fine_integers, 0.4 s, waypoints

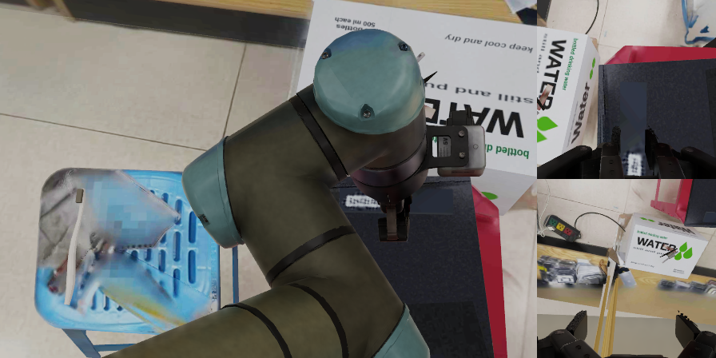R 377 -363 872, 50 0 -87, -2 100 -1, 88. L 363 -83 526, 0 -17 -99, -100 2 0, 26. Camera 146 -8 1285, 30 9 -95, 2 -100 -9
37732,-36268,87248,-260,26188,-82,8758,36335,-8341,52588,21159,-21492,1750,2637

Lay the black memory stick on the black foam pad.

37733,-36267,87249,-260,26188,-82,8760,36316,-8307,49674,21167,-21502,1693,52
